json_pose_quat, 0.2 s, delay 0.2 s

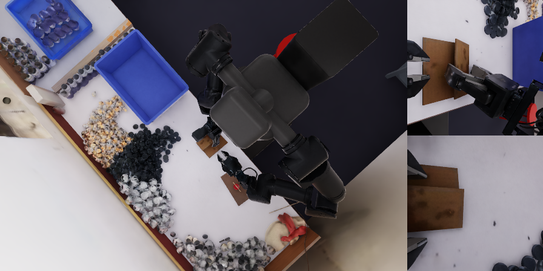R 170 -26 18, 43 21 -88, -3 -97 -25, 81. L 176 81 59, -1 -74 -67, -100 2 0, 19. Camera 220 -10 1418, -3 -4 -100, -75 67 0
{"right": {"position": [0.170, -0.026, 0.018], "rotation": [0.118, -0.968, 0.040, -0.219], "gripper": 0.081}, "left": {"position": [0.176, 0.081, 0.059], "rotation": [0.290, 0.640, -0.652, 0.285], "gripper": 0.019}}

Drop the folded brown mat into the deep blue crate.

{"right": {"position": [0.166, -0.033, 0.019], "rotation": [0.119, -0.969, 0.036, -0.214], "gripper": 0.061}, "left": {"gripper": 0.020}}
